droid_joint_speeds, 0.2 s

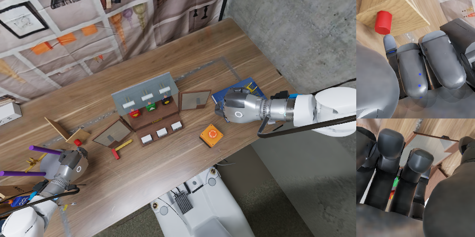R joints -59 -69 18 -130 -66 58 24, 482 -262 254, 65 -36 -67, -48 -88 -1, 41, tips -53 -133 240, -50 -187 240, -11 -127 172, 11 -127 167, 23 -134 139. L joints 38 55 23 -85 130 -26 31, 636 364 79, 85 37 -38, 40 -92 -2, 47, tips -76 137 221, -77 197 222, -32 148 128, -13 151 125, 2 166 111. Camera 351 12 776, 29 -16 -94, -47 -88 0

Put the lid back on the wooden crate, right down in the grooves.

[0.00, 0.00, 0.00, 0.00, 0.00, 0.00, 0.00, 0.54, 0.000, 0.000, 0.000, 0.000, 0.000, 0.000, 0.000, 0.000, 0.000, 0.000, 0.000, 0.000, 0.000, 0.000, 0.000, -0.12, -0.05, 0.15, -0.01, -0.01, 0.07, -0.13, 0.52, 0.000, 0.000, 0.000, 0.000, 0.000, 0.000, 0.000, 0.000, 0.000, 0.000, 0.000, 0.000, 0.000, 0.000, 0.000]
